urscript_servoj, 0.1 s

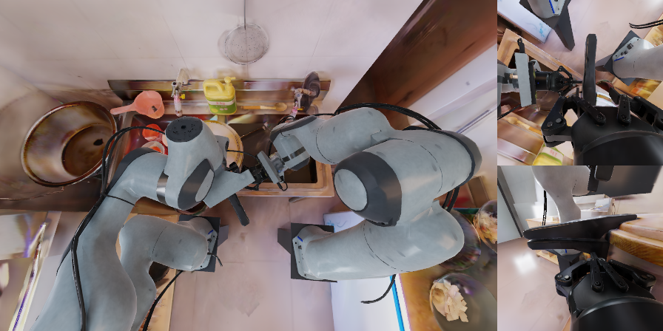R joints 7 20 16 -147 75 102 14, 211 96 139, -53 83 -18, 84 54 0, 0. L joints -13 -59 -14 -165 -20 101 -52, 188 126 276, -14 -9 -99, -58 82 1, 73. Camera 83 20 911, 28 4 -96, 7 -100 -2
servoj([0.1250, 0.3424, 0.2784, -2.5645, 1.3145, 1.7845, 0.2487]) # right
rq_move(255) # right
servoj([-0.2322, -1.0383, -0.2401, -2.8810, -0.3456, 1.7580, -0.9018]) # left
rq_move(42) # left

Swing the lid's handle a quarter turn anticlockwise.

servoj([0.1279, 0.3436, 0.2813, -2.5605, 1.3129, 1.7825, 0.2536]) # right
servoj([-0.2371, -1.0518, -0.2675, -2.8470, -0.3649, 1.7229, -0.9420]) # left
